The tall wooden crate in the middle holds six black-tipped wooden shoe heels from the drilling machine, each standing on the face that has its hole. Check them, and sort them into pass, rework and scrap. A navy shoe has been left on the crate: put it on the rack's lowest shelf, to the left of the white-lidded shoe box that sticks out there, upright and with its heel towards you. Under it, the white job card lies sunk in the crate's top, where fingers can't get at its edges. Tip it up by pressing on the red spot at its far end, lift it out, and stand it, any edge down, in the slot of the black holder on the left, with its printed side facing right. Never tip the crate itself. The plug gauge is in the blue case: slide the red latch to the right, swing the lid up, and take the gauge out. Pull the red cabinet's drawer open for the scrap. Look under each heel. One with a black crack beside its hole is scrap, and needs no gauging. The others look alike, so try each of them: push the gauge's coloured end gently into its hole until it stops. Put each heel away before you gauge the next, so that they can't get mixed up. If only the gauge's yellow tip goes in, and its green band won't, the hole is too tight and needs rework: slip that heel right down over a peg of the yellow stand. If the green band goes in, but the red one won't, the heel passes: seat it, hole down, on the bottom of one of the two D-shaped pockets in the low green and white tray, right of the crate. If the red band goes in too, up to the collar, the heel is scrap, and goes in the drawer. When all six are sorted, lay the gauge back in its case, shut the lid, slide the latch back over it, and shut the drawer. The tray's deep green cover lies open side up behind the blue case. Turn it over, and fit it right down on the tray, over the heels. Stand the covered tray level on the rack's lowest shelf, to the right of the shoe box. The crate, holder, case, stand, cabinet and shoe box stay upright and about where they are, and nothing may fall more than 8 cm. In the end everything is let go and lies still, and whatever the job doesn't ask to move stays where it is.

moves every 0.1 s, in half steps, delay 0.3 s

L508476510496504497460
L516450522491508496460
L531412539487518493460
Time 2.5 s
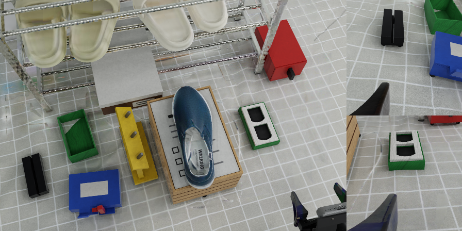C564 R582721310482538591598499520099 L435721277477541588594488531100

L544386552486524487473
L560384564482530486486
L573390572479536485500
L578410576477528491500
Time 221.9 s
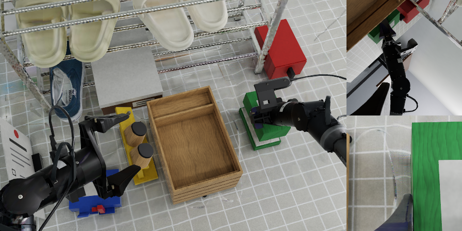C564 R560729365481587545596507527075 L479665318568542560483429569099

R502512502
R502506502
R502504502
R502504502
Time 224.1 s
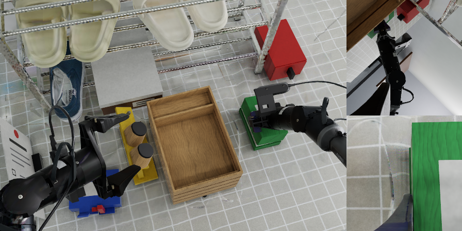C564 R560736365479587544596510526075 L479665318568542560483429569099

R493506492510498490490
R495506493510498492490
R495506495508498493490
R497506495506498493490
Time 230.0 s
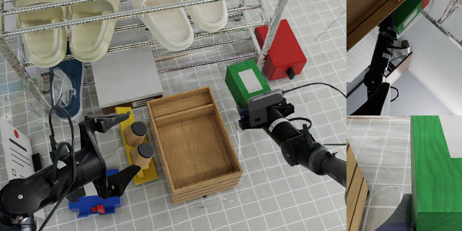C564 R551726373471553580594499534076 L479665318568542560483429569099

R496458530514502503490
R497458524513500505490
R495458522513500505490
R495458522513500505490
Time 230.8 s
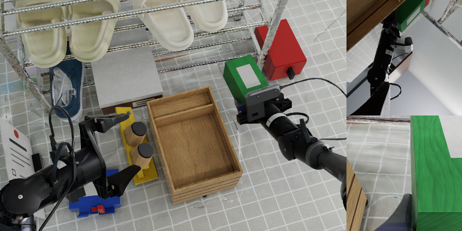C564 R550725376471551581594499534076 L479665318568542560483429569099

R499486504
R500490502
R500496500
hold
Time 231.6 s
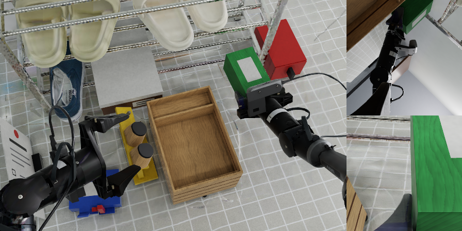C564 R550721378471547583594499534076 L479665318568542560483429569099

R477504559
R473512572
R479518553
R479520553
R475518560
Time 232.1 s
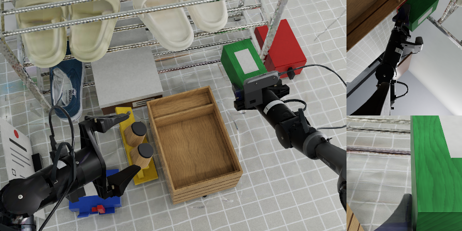C564 R547719387470546584594498534076 L479665318568542560483429569099

R479518551
R476516554
R475516562
R478514548
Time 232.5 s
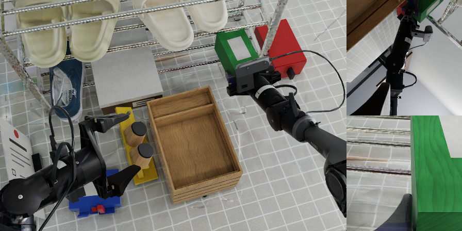C564 R544720397471546584594498534076 L479665318568542560483429569099

R478520548
R474524554
R478538546
R482550529
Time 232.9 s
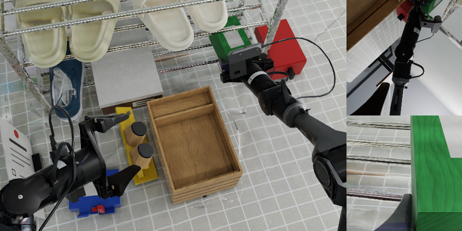C564 R541721405471546584594498534076 L479665318568542560483429569099

R490542510496500499524
R491526502498500500524
R492508500500498502520
R495522495
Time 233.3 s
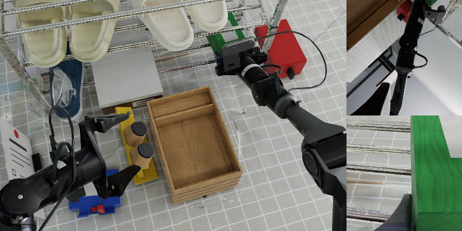C564 R538727412471548583594498534078 L479665318568542560483429569099

R498534489490500498500
R500538490489500496500
R500538490489500496500
R505534478490500498500
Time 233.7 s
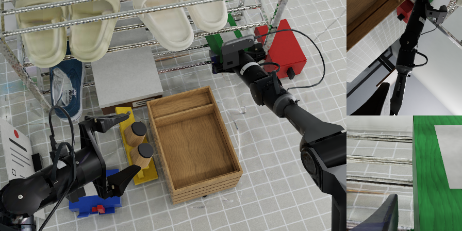C564 R537723414470543585594499534098 L479665318568542560483429569099

R509526469492500498500
R516510452
R518484443
R522466433
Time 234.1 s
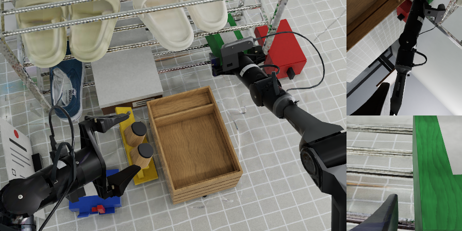C564 R538728411471548583594499534098 L479665318568542560483429569099

R525458430
R520466445
R520464445
R520462443
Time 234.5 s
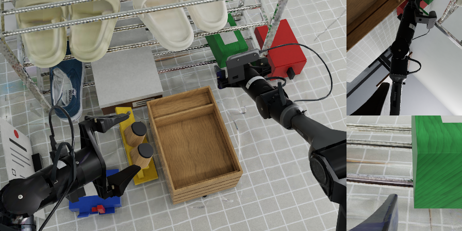C564 R541726402471549582594499534098 L479665318568542560483429569099

R523460441
R516468461
R513474466
R513478468
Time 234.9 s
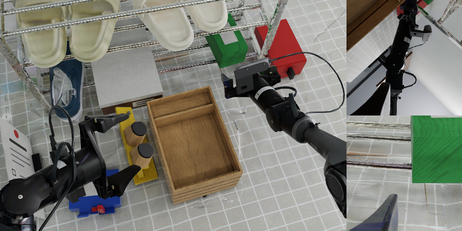C564 R545720391471548583594499534098 L479665318568542560483429569099

R515480468
R512482474
R511484478
R510488482
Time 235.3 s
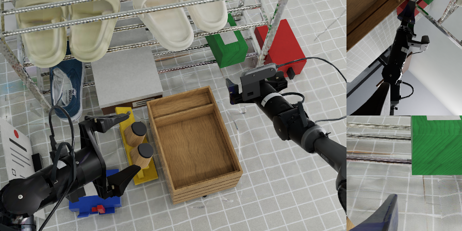C564 R547716385471547583594499534098 L479665318568542560483429569099

R510492482
R510494482
R510494482
R509494486
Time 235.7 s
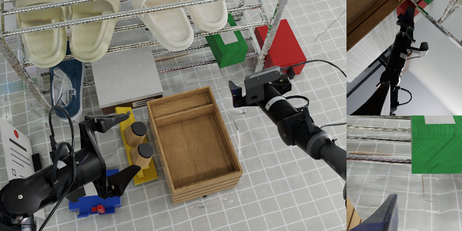C564 R548713383470546584594499534098 L479665318568542560483429569099

R508498491
R505500495
R505502497
R505502497
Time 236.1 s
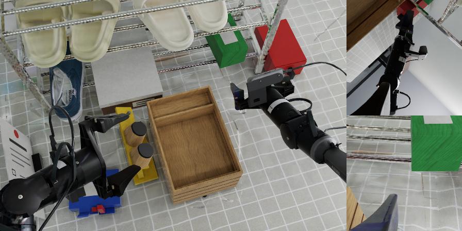C564 R549712380470546584594499534098 L479665318568542560483429569099

R505502497
R505502497
R504500499
hold
hold
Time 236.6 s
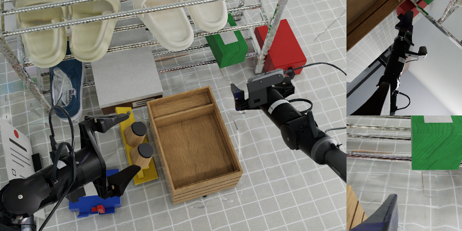C564 R549712380470547583594499534098 L479665318568542560483429569099

hold
hold
hold
hold
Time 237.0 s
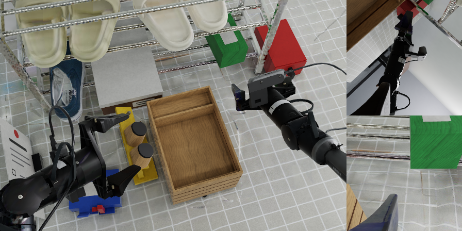C564 R550712380471547583594499534098 L479665318568542560483429569099

hold
hold
hold
hold
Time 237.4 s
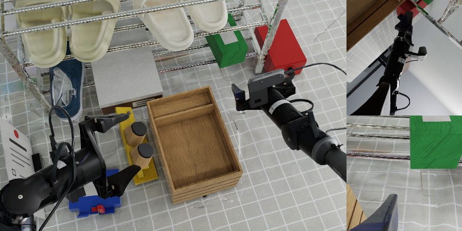C564 R550712380471547583594499534098 L479665318568542560483429569099

hold
hold
hold
hold
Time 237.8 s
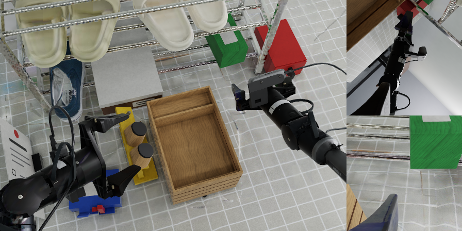C564 R550712380471547583594499534098 L479665318568542560483429569099

done
